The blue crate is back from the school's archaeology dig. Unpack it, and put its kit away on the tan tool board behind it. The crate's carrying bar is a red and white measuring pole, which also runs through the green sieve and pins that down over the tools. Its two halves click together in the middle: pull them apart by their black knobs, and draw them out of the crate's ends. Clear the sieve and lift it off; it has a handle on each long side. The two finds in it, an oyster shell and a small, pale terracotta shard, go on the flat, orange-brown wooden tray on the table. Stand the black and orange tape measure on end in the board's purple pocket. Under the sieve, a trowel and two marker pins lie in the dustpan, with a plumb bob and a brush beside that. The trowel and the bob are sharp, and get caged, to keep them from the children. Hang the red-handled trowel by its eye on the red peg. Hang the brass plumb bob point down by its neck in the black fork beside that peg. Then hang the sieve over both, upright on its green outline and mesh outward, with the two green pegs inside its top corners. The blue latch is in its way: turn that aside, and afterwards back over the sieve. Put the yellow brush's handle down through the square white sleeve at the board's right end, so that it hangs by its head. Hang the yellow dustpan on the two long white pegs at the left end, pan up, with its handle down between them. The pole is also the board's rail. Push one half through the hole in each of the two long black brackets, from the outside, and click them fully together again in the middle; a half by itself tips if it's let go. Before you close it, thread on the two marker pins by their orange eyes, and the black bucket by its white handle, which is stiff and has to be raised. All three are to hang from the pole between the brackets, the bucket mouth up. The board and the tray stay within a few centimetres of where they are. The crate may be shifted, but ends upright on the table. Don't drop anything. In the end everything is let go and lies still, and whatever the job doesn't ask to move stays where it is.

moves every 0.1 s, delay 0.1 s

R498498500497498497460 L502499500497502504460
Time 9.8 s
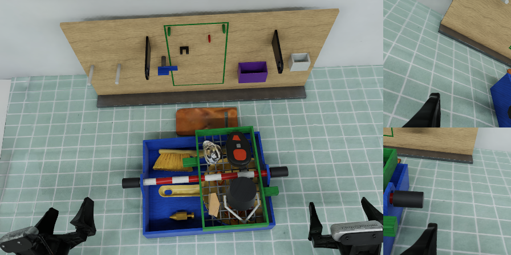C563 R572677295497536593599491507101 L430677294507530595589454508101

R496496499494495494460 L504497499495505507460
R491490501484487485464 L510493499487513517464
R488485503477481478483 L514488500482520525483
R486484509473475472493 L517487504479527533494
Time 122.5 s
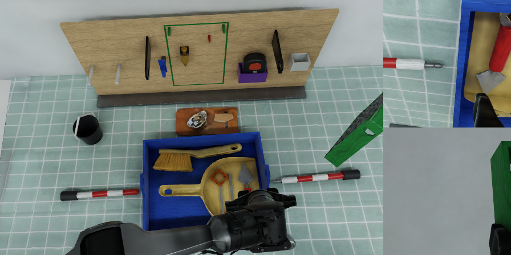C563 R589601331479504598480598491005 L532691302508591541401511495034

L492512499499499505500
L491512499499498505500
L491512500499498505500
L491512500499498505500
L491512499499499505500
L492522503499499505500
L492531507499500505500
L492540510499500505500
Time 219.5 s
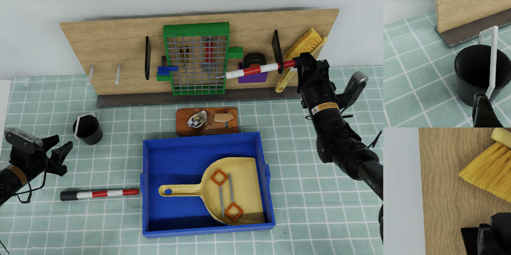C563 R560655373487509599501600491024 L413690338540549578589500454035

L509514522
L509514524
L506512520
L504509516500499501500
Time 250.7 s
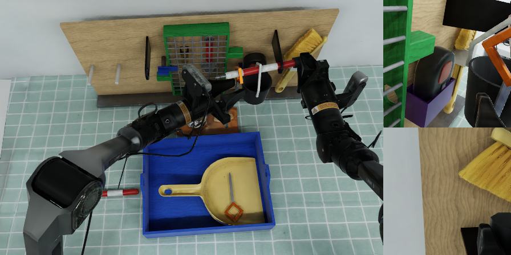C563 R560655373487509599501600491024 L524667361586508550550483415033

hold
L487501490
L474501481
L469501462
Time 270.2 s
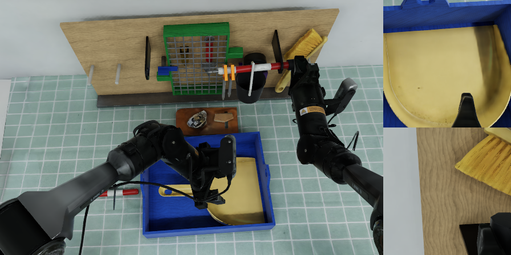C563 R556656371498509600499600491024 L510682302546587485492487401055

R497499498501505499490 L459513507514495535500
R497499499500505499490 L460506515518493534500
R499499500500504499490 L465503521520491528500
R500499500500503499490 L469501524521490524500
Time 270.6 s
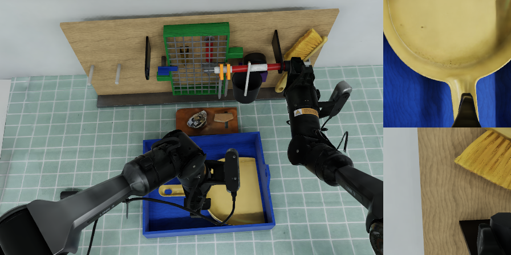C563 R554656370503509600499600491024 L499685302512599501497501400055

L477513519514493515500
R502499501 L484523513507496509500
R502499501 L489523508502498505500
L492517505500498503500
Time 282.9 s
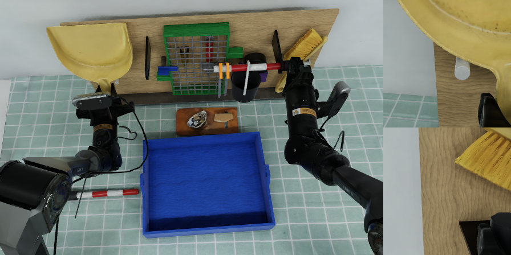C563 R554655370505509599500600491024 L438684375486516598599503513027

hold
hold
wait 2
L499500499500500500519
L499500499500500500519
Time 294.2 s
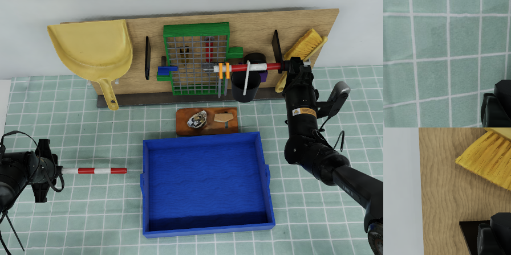C563 R554655370505509599500600491024 L406694323483592536503464593024

L504439573551506502490
L510436570551507498490
L514432565551507493490
L516431560550508490490
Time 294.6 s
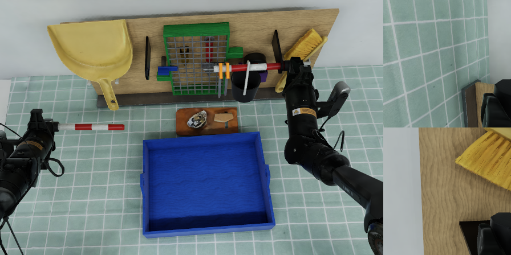C563 R554655370505509599500600491024 L407677347484559580509421560024

L516434549545508489490
L515436541541507490490
L519452526528504493490
L523468514516501496490
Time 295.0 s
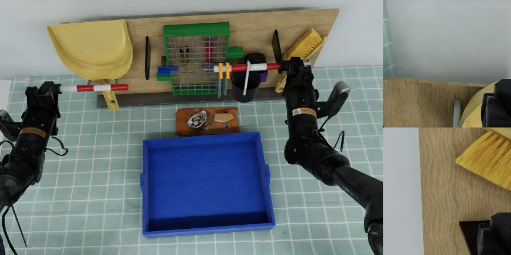C563 R554655370505509599500600491024 L412661363496519598503402519023

L517482506508500498490
L509488504504499500490
L502489503504500500490
L501489502503500501490
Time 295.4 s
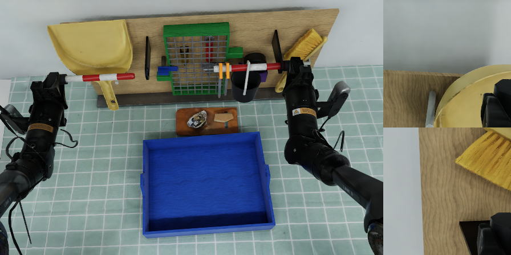C563 R554655370505509599500600491024 L417657365496512599500401512023

L501489502503500501490
L501489502503500501490
L501489502503500501490
L501489502503500501490
L501489502503500501490
L501490502503500500490
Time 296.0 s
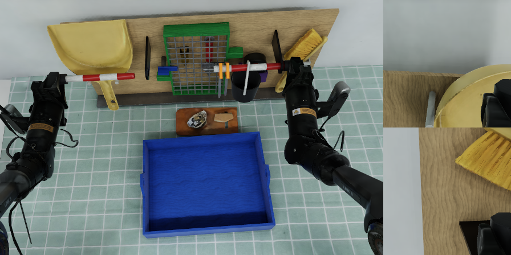C563 R554655370505509599500600491024 L417657365496512599500401512024

L501490502503500500490
L501490502503500500490
L501490502503500500490
L501490502503500500490
L501490502503500500490
L500492501
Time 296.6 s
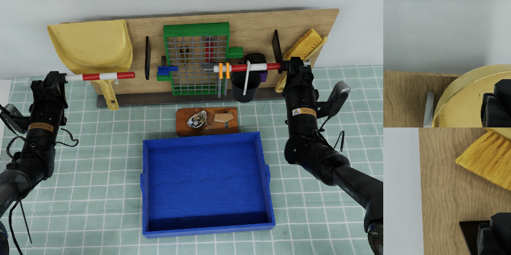C563 R554655370505509599500600491024 L417657365496511599500401511024

L500494500
L500496500
L500496500
L500496500
L500496500
L500496500
L500497500
L500497500
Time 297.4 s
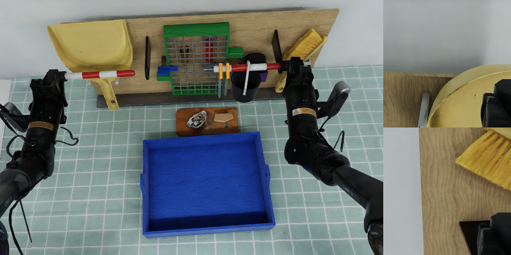C563 R554655370505509599500600491024 L417656366496510599500400510024

L500498499
hold
hold
hold
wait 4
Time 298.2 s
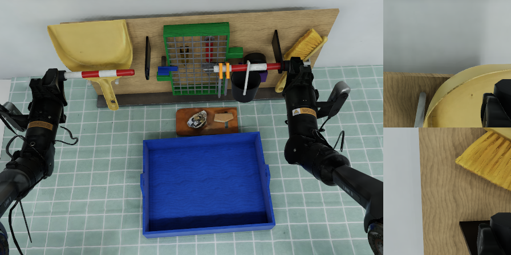C563 R554655370505509599500600491024 L417655366496509600500400509024

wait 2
L503501500
L506501500
L508501500
L509501500
L506501500
L503502500
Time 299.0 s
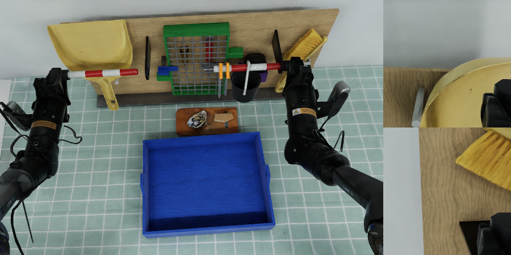C563 R554655370505509599500600491024 L419654366496508600500400508024

L501502500
L501502500
L501502500
L501502500
L501502500
L501502500
L501502500
L501502500
L500502500
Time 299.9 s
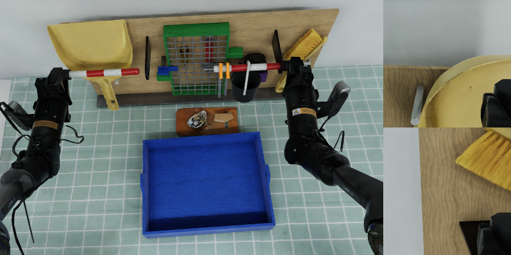C563 R554655370505509599500600491024 L420654366496508600500400508024

L500502500
L500502500
L499502500
L499502500
L500502500
L500502500
L500502500
L500502500
L499502500
L500502500
hold
L499502500
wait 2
L503502500
L506502500
L505502500
L502502500
L500502499
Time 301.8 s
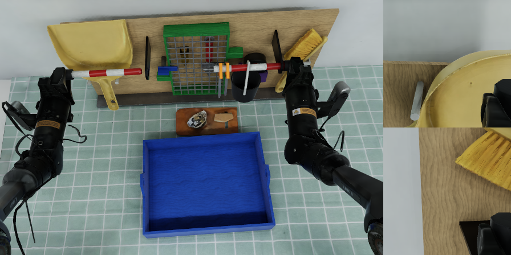C563 R554655370505509599500600491024 L421654366496508600500400508024

L500502499
L500502500
hold
hold
hold
L500502499
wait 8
L503500501
L506500501
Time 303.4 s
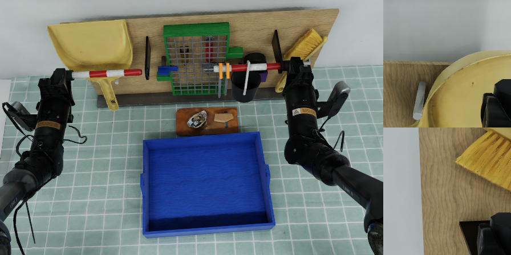C563 R554655370505509599500600491024 L421655366496509600500400509024

L505500501
L502500501
hold
hold
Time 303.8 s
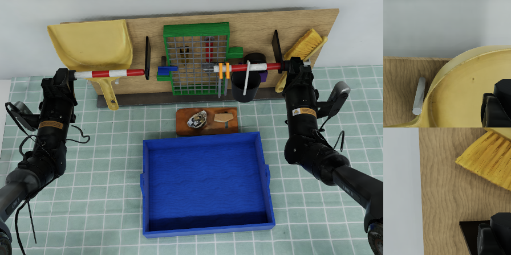C563 R554655370505509599500600491024 L423655366496509600500400509024

hold
L503500501
L507500501
L510500501
L510500501
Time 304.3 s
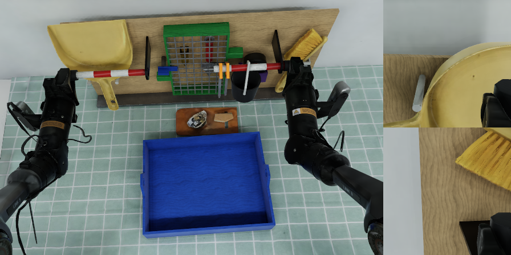C563 R554655370505509599500600491024 L424655366496509600500400509024

L517499502
L523499502
L529499502
L532499503
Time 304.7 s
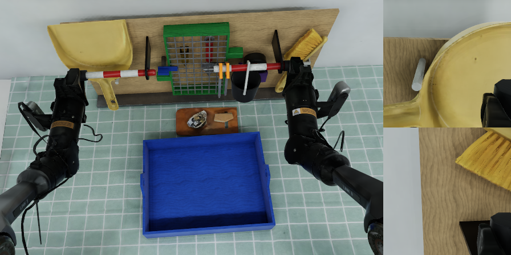C563 R554655370505509599500600491024 L431655365496509599500400509024

L533499503500500500490
L534498503
L534498503
L534498503
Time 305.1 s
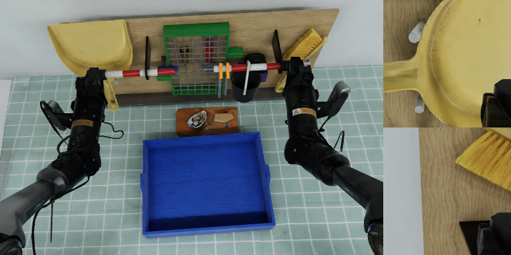C563 R554655370505509599500600491024 L442655366497510599500401510024

L522498503
L510498503
L502499503
L500498503
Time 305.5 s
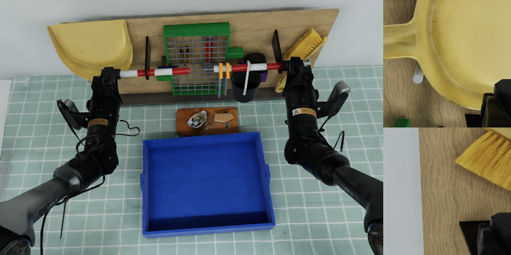C563 R554655370505509599500600491024 L449655366497511599500401511024

L500498502
L500498502
L500498502
L500498502
L500498502
L500498502
L501498502
L501498502
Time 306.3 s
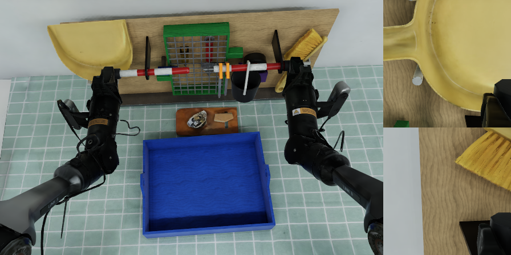C563 R554655370505509599500600491024 L449655366496510599500401510024

hold
hold
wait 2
L505499500
L510499500
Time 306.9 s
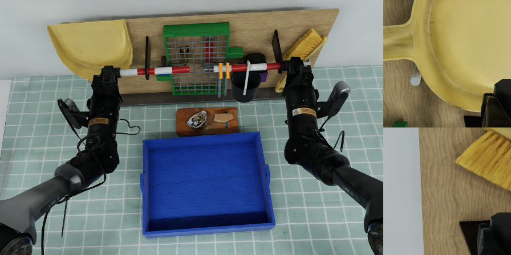C563 R554655370505509599500600491024 L449655367496510599500400510024

L513499500
L514500500500499501490
L508500500
L503500500
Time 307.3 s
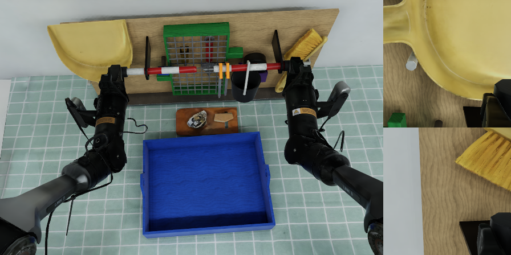C563 R554655370505509599500600491024 L453654367497509600502400509024

hold
hold
hold
L503501500
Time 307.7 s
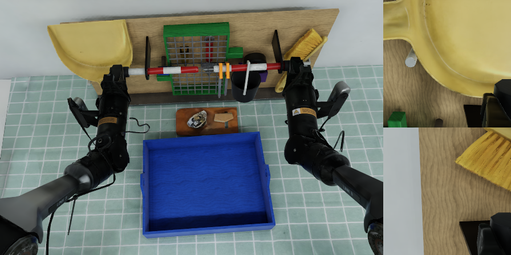C563 R554655370505509599500600491024 L454654367496509600502400509024

L505501500
L507501500
L509501500
L510500500
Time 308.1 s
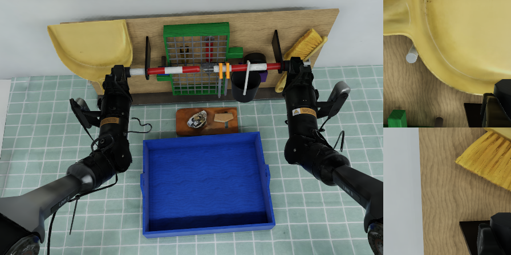C563 R554655370505509599500600491024 L455655367495509599502400509024

L510500500
R497500500 L510500500499501499490
R495500500500499500490 L511501499
R493499500 L513501499
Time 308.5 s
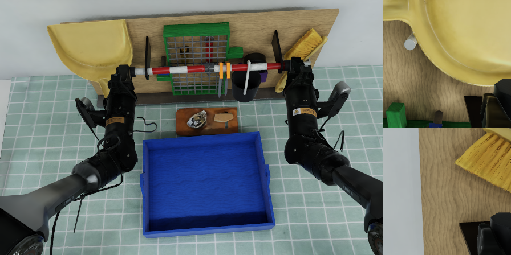C563 R555655370505509599499600491024 L458654367496509599501400509024

R492500499500498499490 L514502499500502500490
R491500499 L514501498
R491500499500497499490 L515502498500503500490
R488500499500496499490 L518502498499504500490
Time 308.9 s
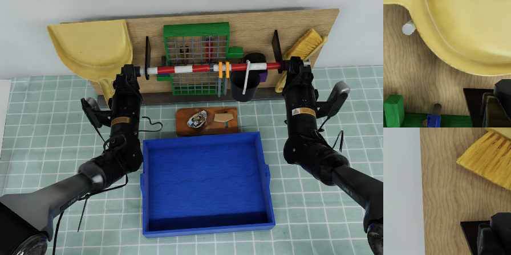C563 R554655370505509599499600491024 L461654367495509600501400509024

R486500499500495499490 L521502497499504500490
R485500499499495499490 L519502497499504501490
R485501499499495499490 L517502497499505501490
R486501499499496499490 L514502498499505501490
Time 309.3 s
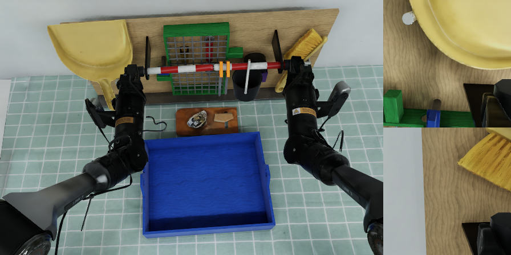C563 R555655370506508599499600492024 L462654367495509600500400509024

R487501499499496499490 L513502498499504501490
R490501499499497499490 L509502499499503501490
R494501500 L505502499499502501490
R497501500499499500490 L501502500499501500490
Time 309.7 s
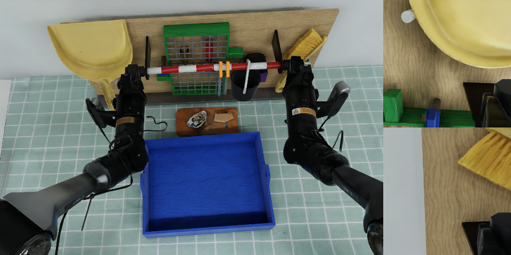C563 R554655370505508599499600492024 L463654367495508600500400508024

R501501501 L498502501
L498502501
L499502500
L501502500
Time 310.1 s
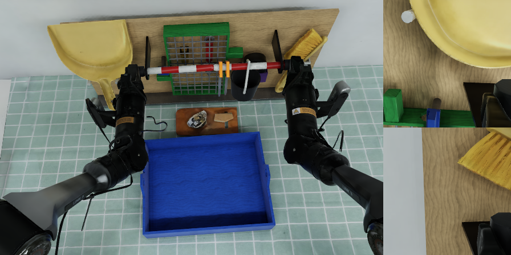C563 R554655370505509600500600491024 L463654367495509600500400509024

L501502500
L501502500
hold
hold
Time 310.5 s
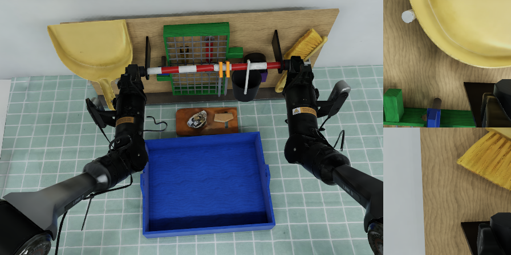C563 R554655371505509599500600491024 L463654367496509600500400509024

hold
hold
hold
hold
